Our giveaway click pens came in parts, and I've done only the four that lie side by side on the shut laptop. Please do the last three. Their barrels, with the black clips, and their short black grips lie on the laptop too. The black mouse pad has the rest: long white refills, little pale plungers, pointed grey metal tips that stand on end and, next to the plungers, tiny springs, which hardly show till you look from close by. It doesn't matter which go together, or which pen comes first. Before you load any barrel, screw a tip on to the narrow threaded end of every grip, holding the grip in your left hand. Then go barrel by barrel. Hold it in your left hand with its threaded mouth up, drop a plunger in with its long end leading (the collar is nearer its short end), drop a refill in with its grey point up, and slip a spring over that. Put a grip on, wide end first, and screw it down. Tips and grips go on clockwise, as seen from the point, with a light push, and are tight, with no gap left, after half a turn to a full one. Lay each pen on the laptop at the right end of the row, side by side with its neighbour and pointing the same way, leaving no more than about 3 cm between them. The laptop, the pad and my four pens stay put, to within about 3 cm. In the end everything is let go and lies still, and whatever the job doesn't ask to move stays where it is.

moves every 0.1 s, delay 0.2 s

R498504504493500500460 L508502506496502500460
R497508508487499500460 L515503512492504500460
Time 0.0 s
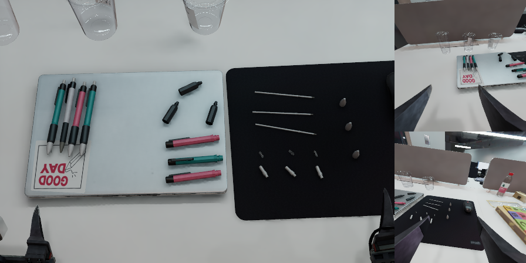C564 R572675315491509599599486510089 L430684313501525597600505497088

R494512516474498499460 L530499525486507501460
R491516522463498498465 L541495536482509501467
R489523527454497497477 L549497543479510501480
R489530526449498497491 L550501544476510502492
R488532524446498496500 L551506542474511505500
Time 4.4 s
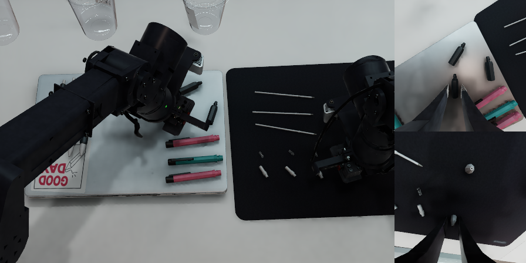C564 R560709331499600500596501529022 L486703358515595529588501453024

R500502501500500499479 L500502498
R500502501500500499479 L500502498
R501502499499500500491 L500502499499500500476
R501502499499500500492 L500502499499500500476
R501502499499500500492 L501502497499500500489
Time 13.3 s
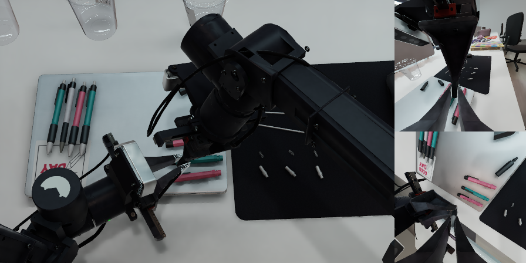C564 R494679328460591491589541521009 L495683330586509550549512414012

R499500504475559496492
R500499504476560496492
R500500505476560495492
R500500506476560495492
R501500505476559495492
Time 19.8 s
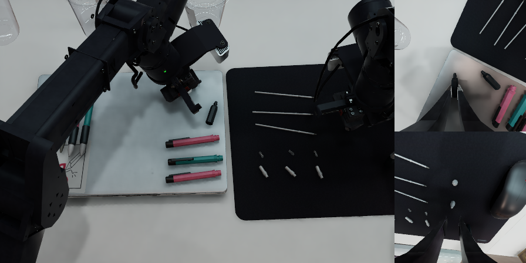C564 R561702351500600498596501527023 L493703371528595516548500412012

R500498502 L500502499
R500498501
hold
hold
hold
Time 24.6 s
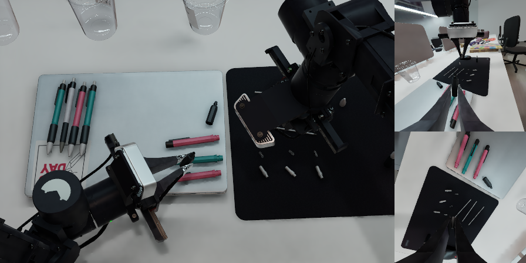C564 R530682340478597500435485575009 L496683330587506549548513413012

R464475484514440509492
R463478483515441509492
R463483482515442509492
R461491481514449508492
R460497482512456508492
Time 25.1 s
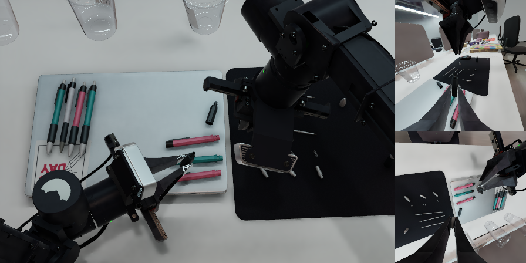C564 R513673336466594496407466489009 L496683330587506549548513413012

R467502486508471506492
R476503491505484505492
R488501496502494503492
R494499497500497502492
R497497497
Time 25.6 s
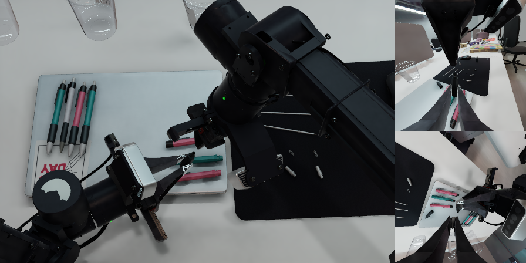C564 R500674331462592493422464448009 L496683330587506549548513413012

R498497497
R498496497
R498496497
R498497498
R499499498
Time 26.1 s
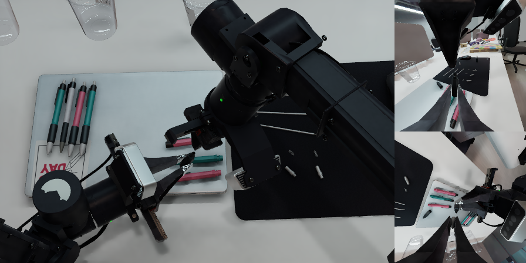C564 R500674331461592492423463448009 L496683330587506549548513413012

hold
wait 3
R500502499
R500503498
R498504498
R497503499
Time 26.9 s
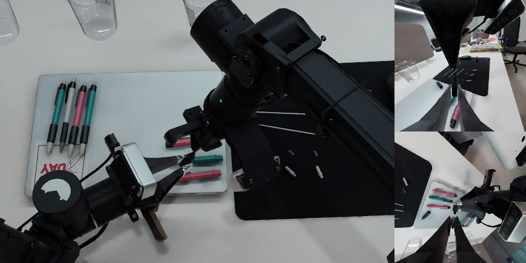C564 R500675330462592490423463448009 L496683330587506549548513413012

R496503500
R497503500
R498502501
R499501501
hold
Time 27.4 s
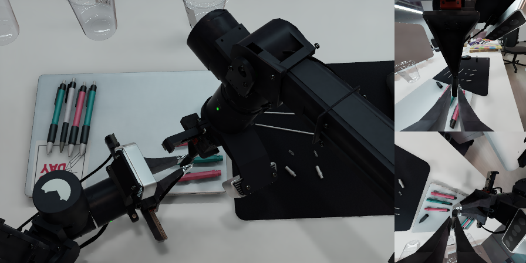C564 R498678329461592491424463447009 L496683329587506548547513413012

hold
R500498500
R500498500
hold
hold
hold
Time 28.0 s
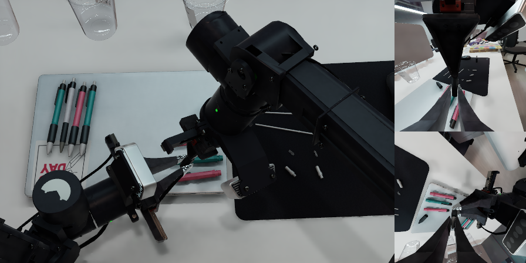C564 R498678329461592491424462447009 L496682329587506548547513413012

hold
R500500501491522498492
R500502501482543496492
R499503500476555495492
R498504500474558495492
R498504500473559495492
R498505500473559495492
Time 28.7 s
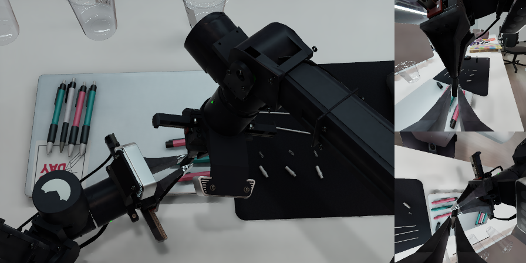C564 R498678328461592492408462509009 L496682330587506549548513413012

R498506499473559495492
R498506499473559495492
R497507499472559496492
R497508499472559496492
R496507498472559496492
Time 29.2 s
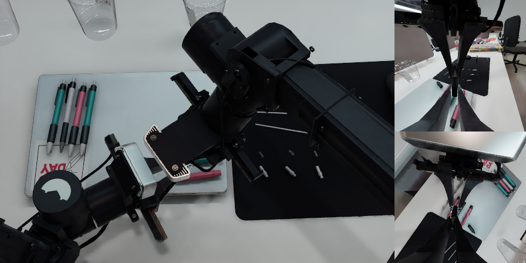C564 R498678327461592492448485584009 L496683330587507549548512413012

R497506498472559496492 L500498500
R497505498471559496492 L500497500
R497505498471559496492 L500497500
R498505498471559496492 L500498500
R498505498471558496492 L501498500
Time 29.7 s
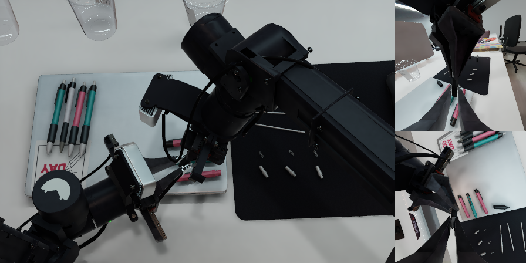C564 R495678327460591492545527585009 L495683330587507549548512413012

R498505498471558496492 L501498500
R498505498472559496492
R498505498472559496492
R498504498472559496492
R498503498472559496492 L500497500
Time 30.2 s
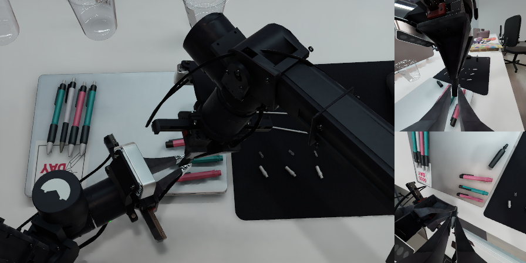C564 R494678328460591493591541501009 L495683330587507549548512413012

R498503499472559496492 L500497500
R498503499472558496492 L500498500
R499503499472558496492
R499503498472559496492
R499504498472559495492
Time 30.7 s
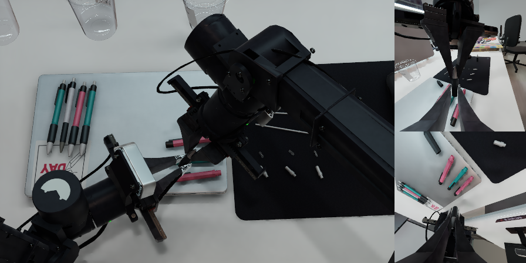C564 R495678330460591493552517416009 L495683330587507549548512413012

R499504498472559495492
R500500500500500500492
R500500500500500500491
hold
R500502499496507499491
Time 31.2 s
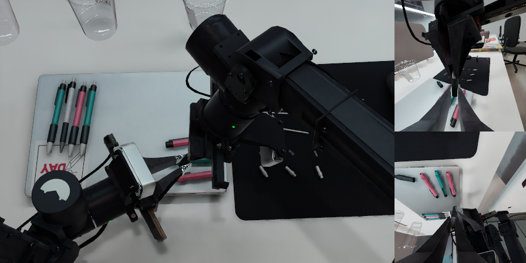C564 R496678330460591493507496400010 L495683330587506549548513413012

R500502499
R500502500
R500502499
R500502499 L500501500499500500515
R500502499 L500501500499500500515
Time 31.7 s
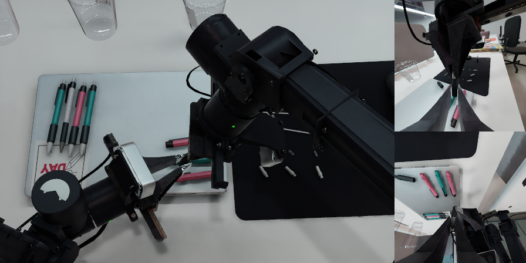C564 R496678330460591493501493400010 L495683330587506549548513413012

L500502500499500501511
L499507499497500502500
L500507499497500502500
L500505499
L499503500
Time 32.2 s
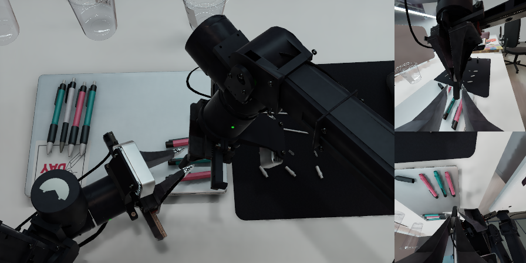C564 R496679330460591493501493400010 L495682330587506549548513413025

hold
hold
R506500503501499500491 L496500498499499500500
R512499506 L492500497497499500500
R529499507506491498491 L493504504486494503500
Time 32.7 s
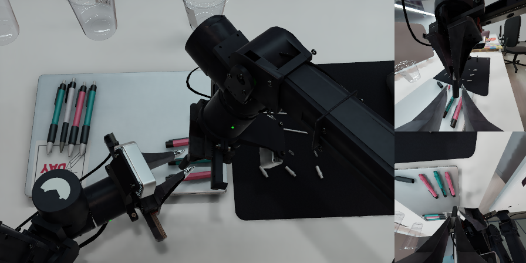C564 R496679330460592493501492400010 L495682329587507549548512413025

R544499506511483496491 L496508511474490507500
R558503503517470493491 L504516526459481514500
R565506500521461490491 L511524533449476519500
R567509497521455488491 L512530535448471528500
R567509498519453487491 L510534533450469534500
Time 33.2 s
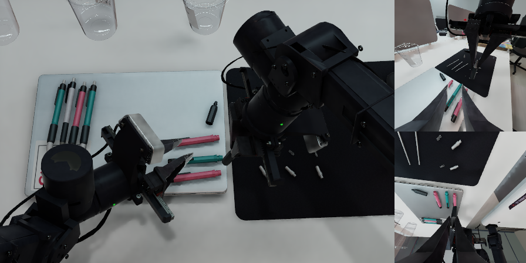C564 R514681332467594496525504403010 L496682336577532555561490421025

R568510499516451487491 L509534530458471537500
R568510499513449486491 L506532529465473539500
R567513498509449486491 L501524520476481530500
R566516497506449486491 L496518511485488521500
R562520497503456489491 L494508503493494511500
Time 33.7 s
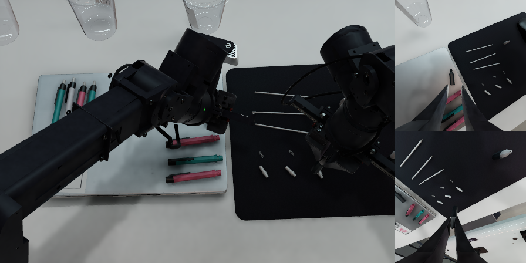C564 R549687329489599501588510453010 L505694356518592535594495466025

R558521499502463491491 L495503500497497505500
R541521500501477494491 L497500498
R527520502502487497491
R511516503502494499491 L498501499
R505513503502497499491
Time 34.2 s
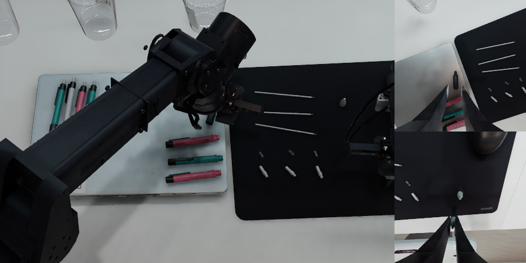C564 R572698326500600499600500498010 L504695357509595530595501470025

R501508503
R501504502
R501503502
R501503502
R501503502
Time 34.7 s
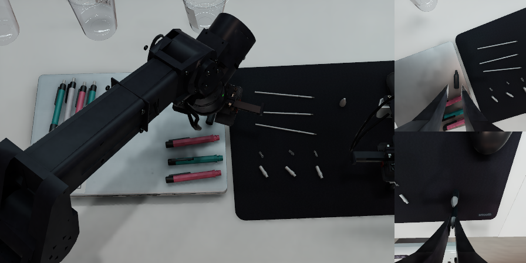C564 R573701326500600500600500500010 L503696357508595530596501471025

R501503502
R501503502
R501503502
R501503502
R501503502
R501503502
R501503502
R501503502500500500514 L500505500
R501503502500500500514 L500510500
R501503502500500500511 L500517500501499499500
R502503501 L501520501
R501494501 L501513502
R500488501 L502505503
R498479506500498500500 L501503501
